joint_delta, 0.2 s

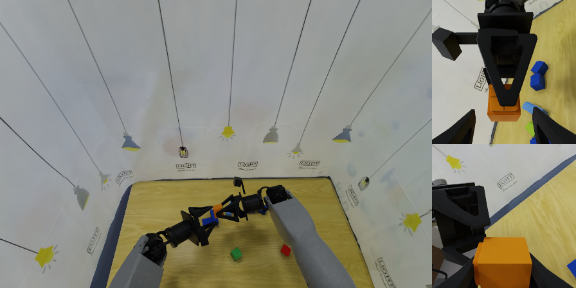R joints -6 -10 19 75 -6 -34 82, 458 43 200, -18 97 -18, 71 0 -71, 42. L joints -19 18 -11 -101 -33 -28 31, 437 70 214, 54 -81 -24, -68 -25 -69, 54. Torso joints -104. Base. Camera 157 60 931, 64 -1 -77, 0 -100 1

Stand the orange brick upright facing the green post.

R500500500500500500500458 L507496498508494503500501 B500500500
